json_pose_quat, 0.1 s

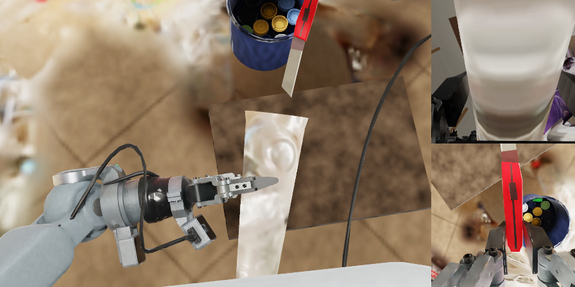R 520 -159 393, -11 0 -99, 42 91 -4, 17. L 277 -82 315, 1 -97 23, 23 -23 -95, 76. Camera 101 18 1205, 26 -3 -97, -10 -100 0
{"right": {"position": [0.520, -0.159, 0.393], "rotation": [0.054, -0.214, -0.975, 0.010], "gripper": 0.017}, "left": {"position": [0.277, -0.082, 0.315], "rotation": [0.094, 0.066, 0.615, -0.780], "gripper": 0.076}}

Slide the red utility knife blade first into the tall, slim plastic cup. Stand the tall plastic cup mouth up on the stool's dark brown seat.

{"right": {"position": [0.521, -0.156, 0.408], "rotation": [0.056, -0.189, -0.980, 0.017], "gripper": 0.000}, "left": {"position": [0.278, -0.088, 0.317], "rotation": [0.101, 0.088, 0.609, -0.782], "gripper": 0.035}}
